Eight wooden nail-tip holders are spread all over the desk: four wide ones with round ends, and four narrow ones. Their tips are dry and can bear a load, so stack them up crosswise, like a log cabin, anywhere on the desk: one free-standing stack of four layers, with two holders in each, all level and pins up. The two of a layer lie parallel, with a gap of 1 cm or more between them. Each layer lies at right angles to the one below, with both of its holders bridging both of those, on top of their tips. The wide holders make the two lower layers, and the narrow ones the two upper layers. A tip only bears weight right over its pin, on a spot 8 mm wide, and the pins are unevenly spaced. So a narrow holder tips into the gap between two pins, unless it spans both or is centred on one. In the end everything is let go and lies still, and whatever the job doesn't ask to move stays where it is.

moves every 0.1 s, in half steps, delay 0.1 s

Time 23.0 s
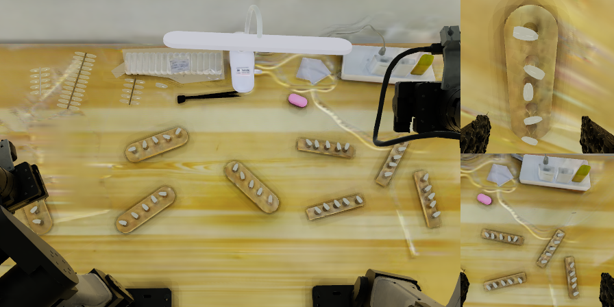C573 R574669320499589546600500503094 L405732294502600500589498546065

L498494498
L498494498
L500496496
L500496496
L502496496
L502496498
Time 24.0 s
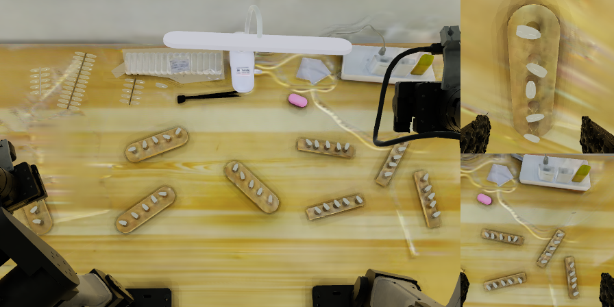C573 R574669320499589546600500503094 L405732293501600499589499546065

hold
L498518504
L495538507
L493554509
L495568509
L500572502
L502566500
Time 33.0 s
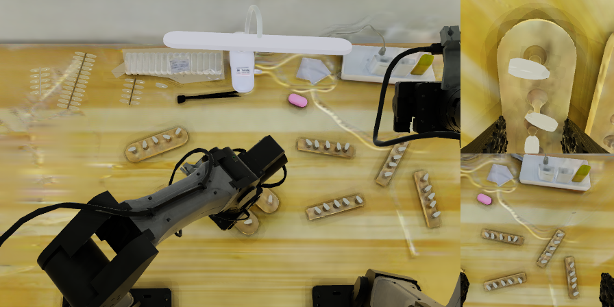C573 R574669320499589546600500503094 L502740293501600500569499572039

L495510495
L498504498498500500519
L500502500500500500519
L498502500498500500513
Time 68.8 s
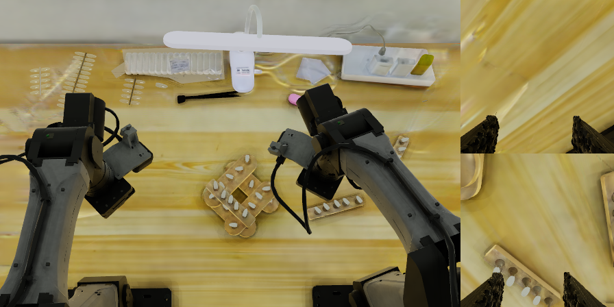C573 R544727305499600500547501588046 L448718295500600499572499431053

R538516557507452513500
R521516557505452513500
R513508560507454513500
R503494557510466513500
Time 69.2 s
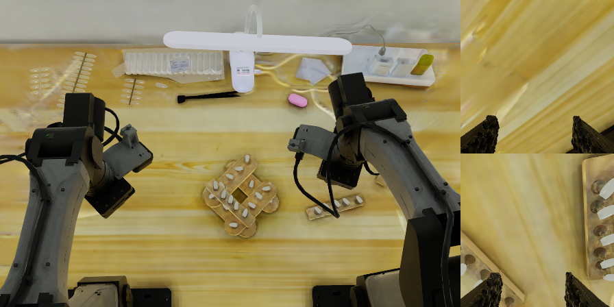C573 R551732311496600497532504595047 L448718295500600499572499431053

R500488554512472514500
R496488548509478511500
R496490548507480511500
R497490544507484511500
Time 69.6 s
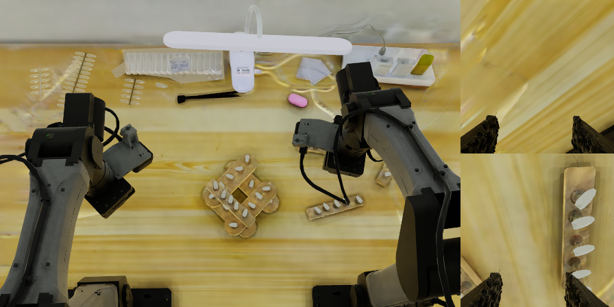C573 R552733316493600498520503598047 L448718295500600499572499431053

R498490536507488509500
R498488534507492509500
R498490536507494509500
R497490538507494509500
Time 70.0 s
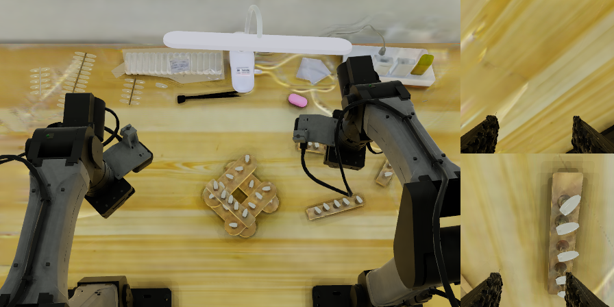C573 R553733319493600498516503599047 L448718295500600499572499431053

R498490536507496509500
R496488530507496509500
R497486526505496507500
R497486524505496507500
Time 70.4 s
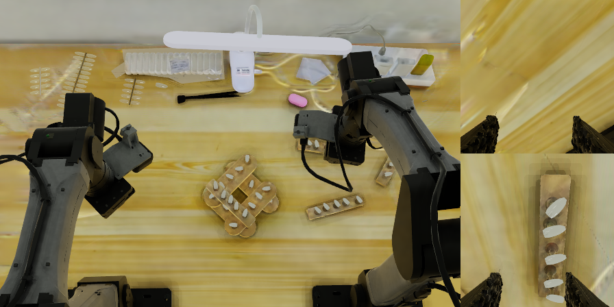C573 R553734321492600498516503599047 L448718295500600499572499431053

R497486522505496507500
R498486518505496507500
R498486518505498507500
R498488514503498506500
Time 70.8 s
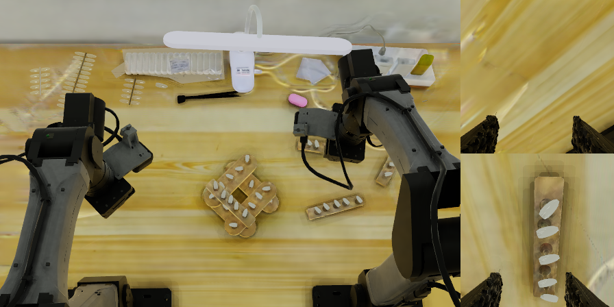C573 R552733323491600500515502599047 L448718295500600499572499431053

R497494508
hold
R498500496
hold
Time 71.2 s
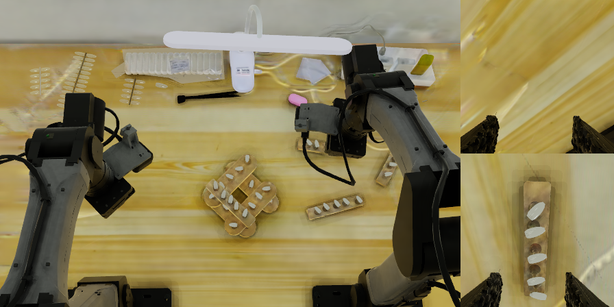C573 R552732325489599501514500599047 L448718295500600499572499431053

hold
hold
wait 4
R496518500
R491536505
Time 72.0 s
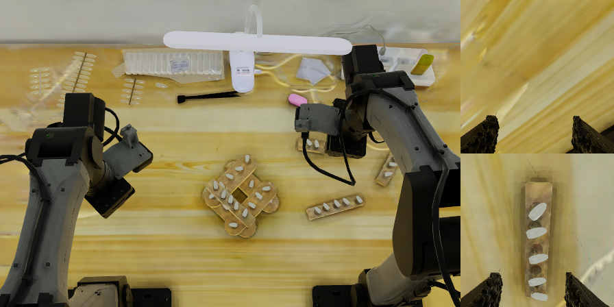C573 R552732325489599501514501599047 L448718295500600499572499431053

R489552507500502500500
R489560509
R489556505
R492548503
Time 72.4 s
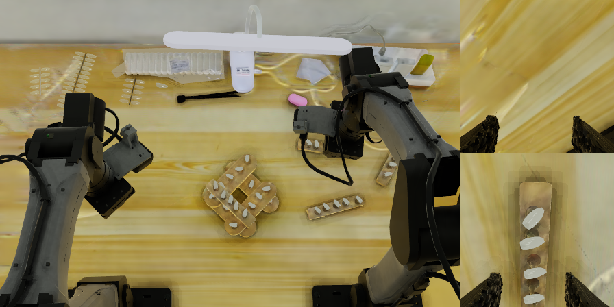C573 R552738325489599499514503599047 L448718295500600499572499431053

R492534503
R492524501
R492518499
R493518495
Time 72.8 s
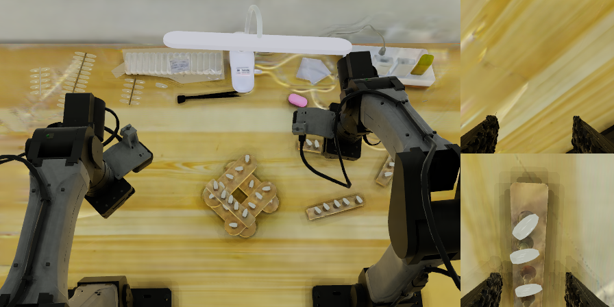C573 R552741326489599500514501599047 L448718295500600499572499431053

R493518493
R493518493
R493512495
R492508499
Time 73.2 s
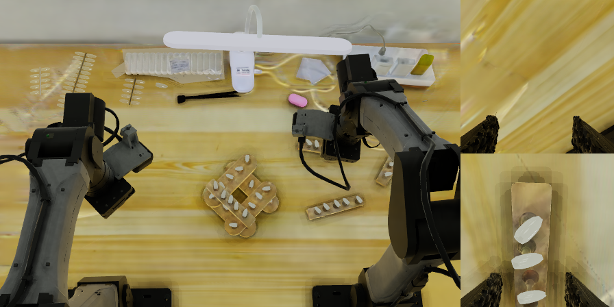C573 R552742325489599500515501599047 L448718295500600499572499431053

R494504501500502500465
R498502500500502500465
R500500498500500500482
R500500498500500500492
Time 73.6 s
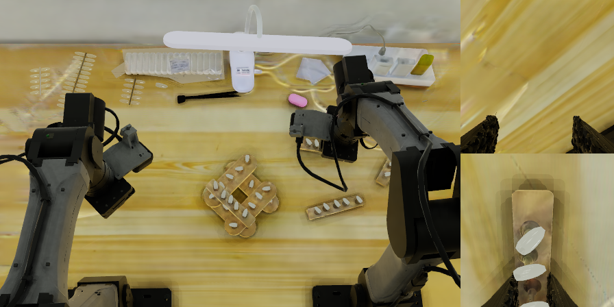C573 R551743326489599501516501599021 L448718295500600499572499431053

R500500498500500500492
R500500498500500500492
R500480498
R498458496
R483434476500506500490
R465408458500512500490
R448410445502520500490
R446428433500528498490
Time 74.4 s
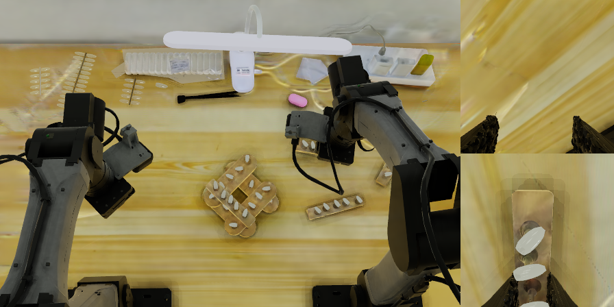C573 R547737323488599502517500598021 L448718295500600499572499431053

R451456424496534498490
R453472422492540497490
R452470432497544496490
R454468448500544496490
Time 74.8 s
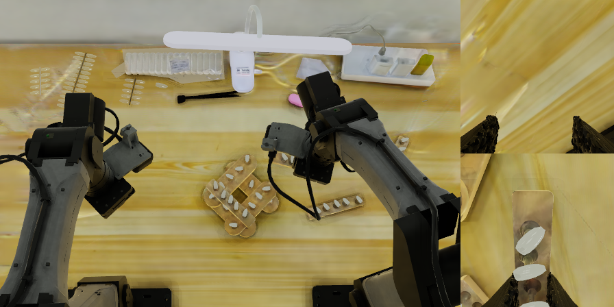C573 R536731312487599502528502596021 L448718295500600499572499431053

R448462460503548494490
R449460472503550494490
R461464485503544492490
R465456504507546495490
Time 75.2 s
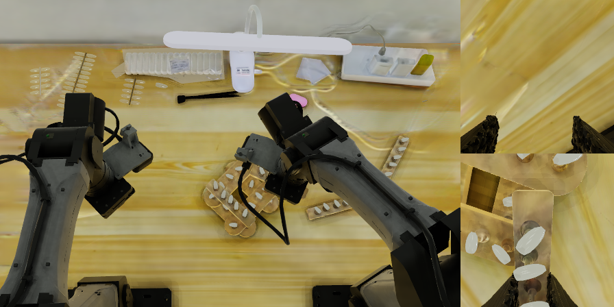C573 R524730303488599501544504590021 L448718295500600499572499431053

R468454518509544495490
R467458520509540495490
R480468518507530495490
R488476517505524493490
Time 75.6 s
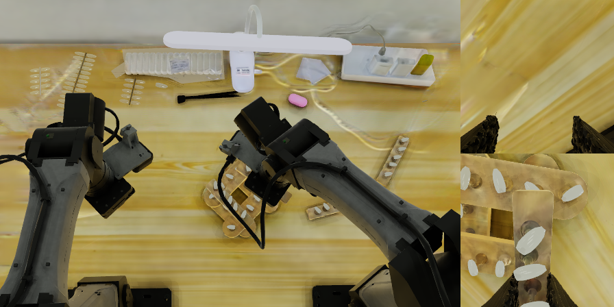C573 R517726302488599504559504581021 L448718295500600499572499431053

R490476517505520493490
R488476519507516493490
R488476519509514495490
R494476517509512495490
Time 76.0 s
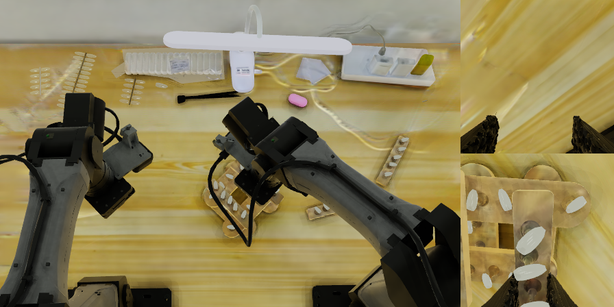C573 R515725302489599503565505576021 L448718295500600499572499431053

R494480517509508495490
R492486519509506493490
R492488519509504493490
R495486522509502495490
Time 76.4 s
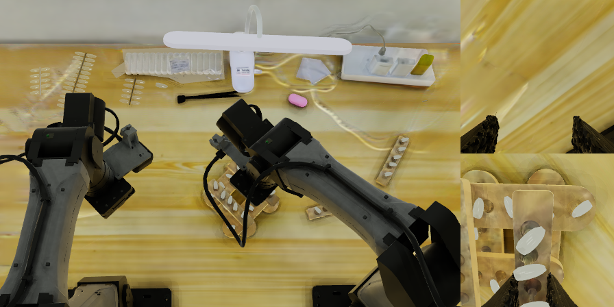C573 R513726302490599503568505573021 L448718295500600499572499431053

R497480524510502497490
R499478526512502497490
R499478526512502497490
R499478526512502497490
R499478526512502497490
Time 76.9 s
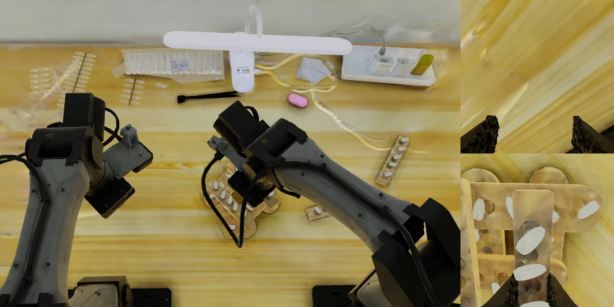C573 R512726302491600503568504573021 L448718295500600499572499431053

R500480520510502497490
R503488512506500497490
R503494504
R504498498
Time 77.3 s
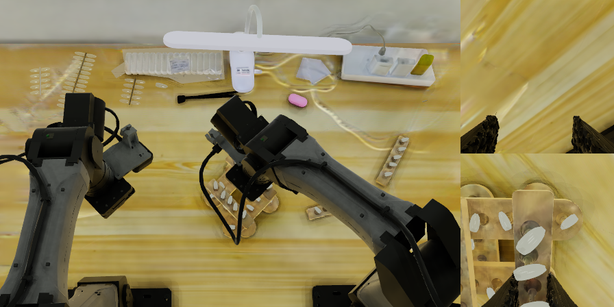C573 R512724305492599508569500573021 L448718295500600499572499431053

R502498496
hold
hold
hold
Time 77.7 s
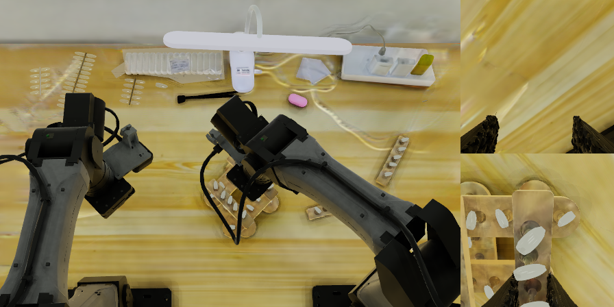C573 R512724305493599508569499572021 L448718295500600499572499431053

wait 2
R498506498
R500516496
R500522496
R500530496
R503534494
R502534496
R500528498
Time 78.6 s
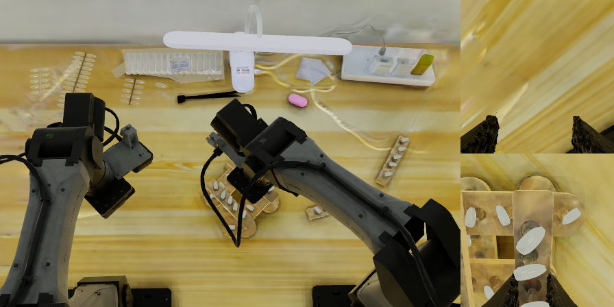C573 R513725304493600507568499573021 L448718295500600499572499431053

R500526498
R500522498
R502522498
R502522496
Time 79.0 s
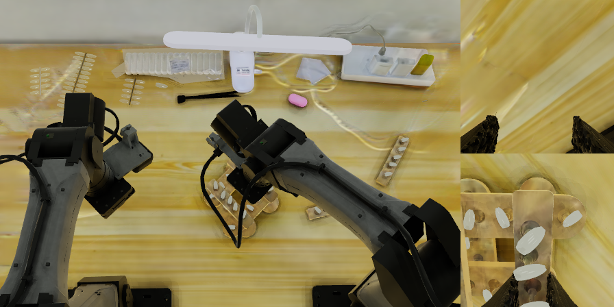C573 R512726304493599508568499573021 L448718295500600499572499431053

R502522496
R502518498
R500512500
R498506502500502502523
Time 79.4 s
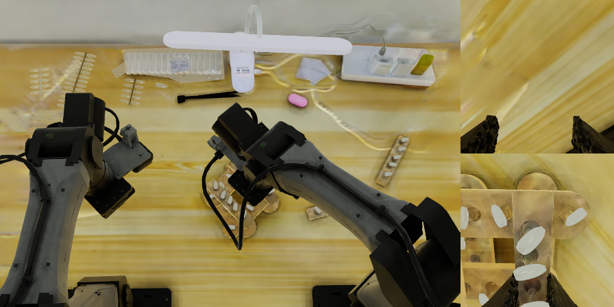C573 R513728304493599507568499573021 L448718295500600499572499431053

R498504500498502502523
R500502500498502500516
hold
hold
